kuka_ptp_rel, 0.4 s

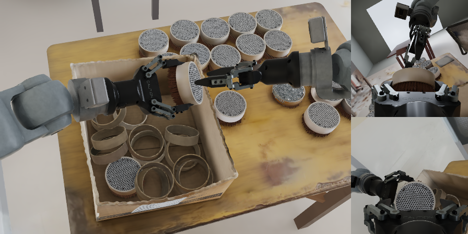R joints -115 -54 61 67 128 -25 -66, 609 -87 290, 13 92 -36, 70 -35 -63, 101. L joints 120 54 -79 -92 -80 -18 16, 604 -68 278, 38 -89 -26, -86 -23 -46, 80. Camera 169 3 870, 51 -5 -86, -1 -100 6

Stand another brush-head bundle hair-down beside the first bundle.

R: PTP_REL {A1 -0.25, A2 -1.46, A3 -0.67, A4 0.91, A5 1.78, A6 1.29, A7 1.38}
L: GRIP(38.9)
